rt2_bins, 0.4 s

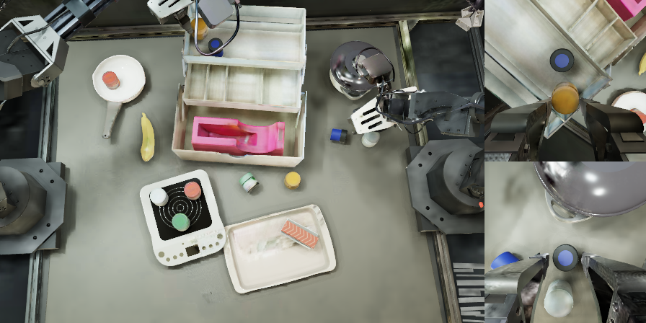R 169 -293 37, 35 14 -93, 38 -92 1, 36. L 323 67 188, -10 -9 -99, -61 79 -1, 31. Camera -185 -2 943, 27 -1 -96, -4 -100 0

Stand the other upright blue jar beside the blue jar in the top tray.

0 128 128 128 128 128 128 178 128 128 118 129 129 128 177
